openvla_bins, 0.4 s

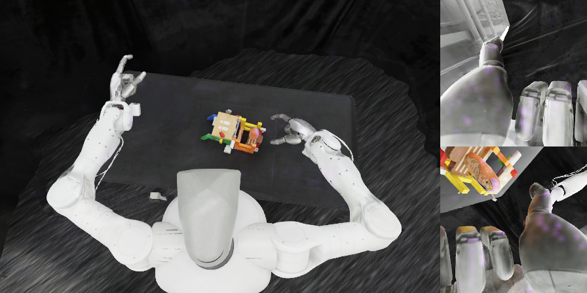R 229 -60 1146, -76 17 63, -8 93 -35, 93, tips -61 -45 200, -60 -157 199, -24 -78 98, -3 -82 92, 18 -87 80. L -308 -298 1042, 79 -61 2, -56 -71 42, 92, tips -58 43 199, -59 151 198, -25 75 101, -5 78 96, 15 80 86. Camera 1288, -1 -30 -96

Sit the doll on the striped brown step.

done
